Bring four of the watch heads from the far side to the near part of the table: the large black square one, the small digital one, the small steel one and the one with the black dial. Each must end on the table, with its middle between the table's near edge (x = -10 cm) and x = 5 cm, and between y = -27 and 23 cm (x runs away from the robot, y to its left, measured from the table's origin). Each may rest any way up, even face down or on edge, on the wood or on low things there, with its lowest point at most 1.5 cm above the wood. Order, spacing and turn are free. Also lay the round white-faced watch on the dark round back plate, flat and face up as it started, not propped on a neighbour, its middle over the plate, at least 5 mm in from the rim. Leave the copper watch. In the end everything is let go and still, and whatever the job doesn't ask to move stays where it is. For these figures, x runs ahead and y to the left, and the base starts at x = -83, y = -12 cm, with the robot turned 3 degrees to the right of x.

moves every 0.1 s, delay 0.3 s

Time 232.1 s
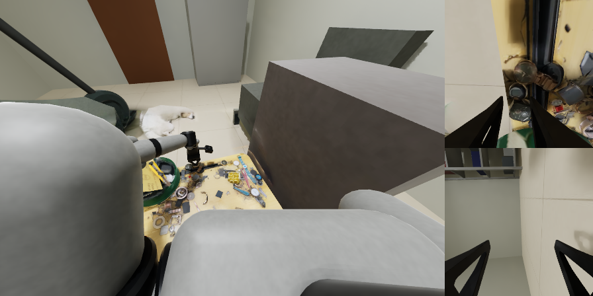C545 R628687169501510401501599510089e590601230 L459651365499600500523500403036e436555294

L501505499
L500505500
L500505501
L500505501
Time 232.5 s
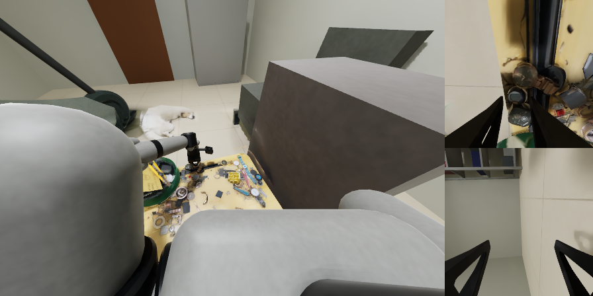C545 R628687169501510401501599510089e590601230 L459653365499600499523499403036e437557294

L501505501
L500505500
L500503500501499500495
L500501500501499500495
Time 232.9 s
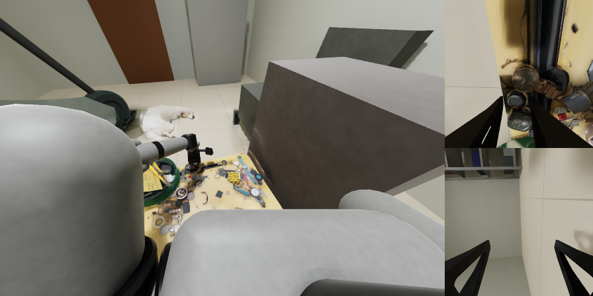C545 R628687169501510401501599510089e590601230 L459655365499600499523499403036e437558294

L500499500500499500490
L500499500500499500490
L500499500500500500490
L500499500500500500495
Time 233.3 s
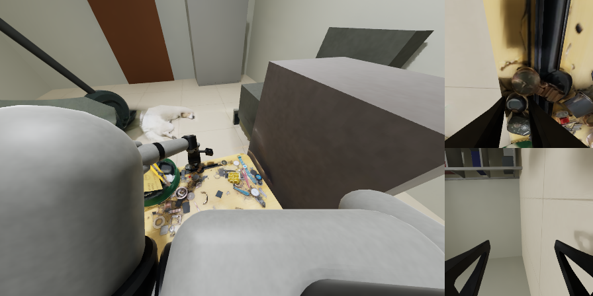C545 R628687169501510401501599510089e590601230 L459656365499600500523500403029e438559294

L500499500500500500495
L500497500500500500495
L500495500500500500505
L500495499
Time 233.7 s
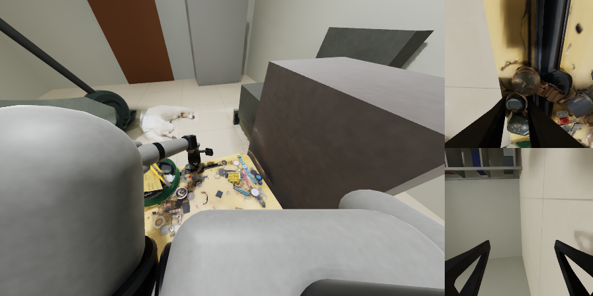C545 R628687169501510401501599510089e590601230 L459656365499600500523500403027e438559294

L499495498
L498494499
L499494500
L499494498
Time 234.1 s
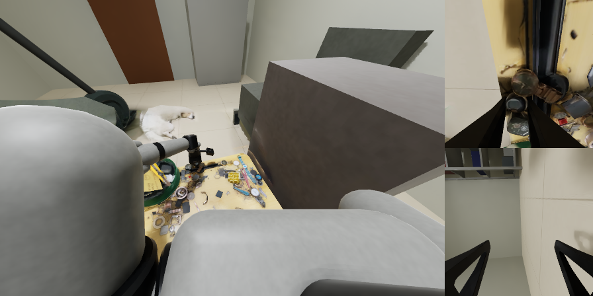C545 R628687169501510401501599510089e590601230 L461655365500600500523500403027e437558294

L499495497
L499495496
L499495496
L500495495
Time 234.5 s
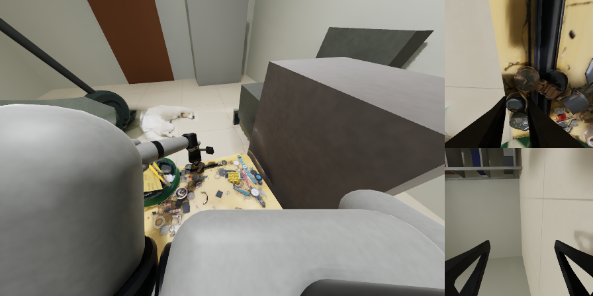C545 R628687169501510401501599510089e590601230 L461653366500600501523501403027e437557294

L499495495
L500495495
L500496494
L500496494
